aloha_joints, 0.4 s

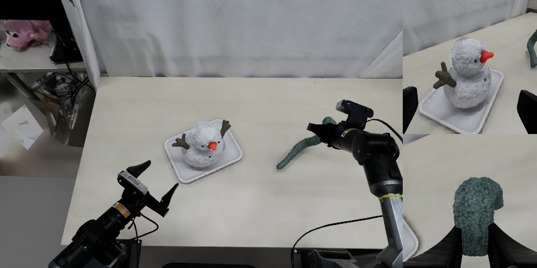R joints 0 74 -64 0 50 17, 336 -306 274, 58 -2 -82, -25 -96 -16, 21. L joints -36 32 -13 -10 4 14, 197 166 240, 79 -53 -32, -58 -81 -8, 96. Camera -44 40 958, 47 2 -88, 4 -100 0
[-0.623, 0.560, -0.223, -0.183, 0.067, 0.239, 0.96, -0.001, 1.286, -1.117, -0.003, 0.876, 0.297, 0.22]

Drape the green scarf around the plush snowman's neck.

[-0.794, 0.780, -0.309, -0.218, -0.067, 0.244, 0.90, 0.051, 1.131, -1.172, 0.017, 0.962, 0.241, 0.00]
